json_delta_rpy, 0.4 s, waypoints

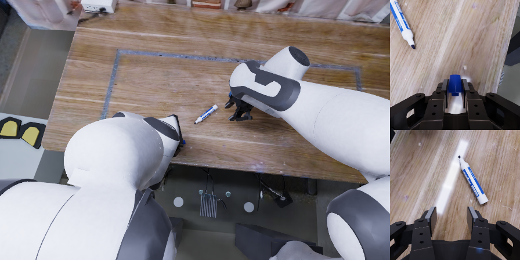R 489 9 100, -14 39 -91, 95 32 0, 40. L 369 186 55, 14 -41 -90, -95 -31 0, 17. Camera 148 108 934, 30 3 -95, 9 -100 0

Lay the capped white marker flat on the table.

{"right": {"position": {"x": 25.7, "y": 32.8, "z": -26.2}, "rotation": {"roll": 0.1, "pitch": 0.2, "yaw": 15.3}}, "left": {"position": {"x": 37.3, "y": -15.3, "z": 18.9}, "rotation": {"roll": 0.0, "pitch": 0.2, "yaw": 14.7}, "grip": 0.01}}
